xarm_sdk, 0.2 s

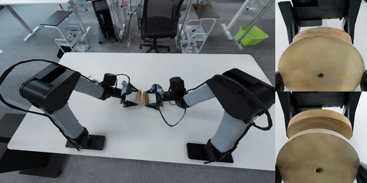R 259 -6 48, -2 95 -32, 100 1 -2, 90. L 261 63 54, -1 -94 -33, -100 1 0, 90. Camera -27 9 620, 50 8 -86, 8 -100 -4
right.set_servo_cartesian([259.1, -5.5, 48.0, -175.5, -71.4, 86.3])
right.set_gripper_position(778)
left.set_servo_cartesian([260.9, 63.0, 54.0, -179.2, -70.5, -91.3])
left.set_gripper_position(777)

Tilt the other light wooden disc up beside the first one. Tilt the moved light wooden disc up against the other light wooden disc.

right.set_servo_cartesian([262.0, -2.9, 47.7, -177.4, -71.6, 87.8])
right.set_gripper_position(636)
left.set_servo_cartesian([262.1, 63.0, 45.8, -181.9, -69.8, -88.0])
left.set_gripper_position(638)
